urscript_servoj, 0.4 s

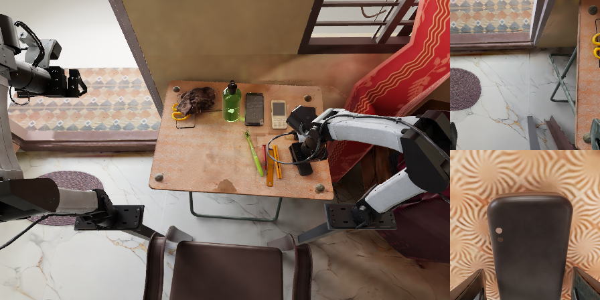R joints 40 93 49 -47 0 29, 189 -242 20, -1 -1 -100, 18 -98 1, 61. L joints 13 78 99 -85 6 12, 274 444 313, 45 -1 -89, -1 -100 0, 98. Camera -151 22 843, 42 1 -91, 0 -100 -1
servoj([0.7012, 1.6217, 0.8492, -0.8127, 0.0020, 0.5138]) # right
rq_move(96) # right
servoj([0.2244, 1.3529, 1.7208, -1.4816, 0.1076, 0.2043]) # left
rq_move(0) # left

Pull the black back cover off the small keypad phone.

servoj([0.7012, 1.6217, 0.8492, -0.8110, 0.0020, 0.5138]) # right
rq_move(168) # right
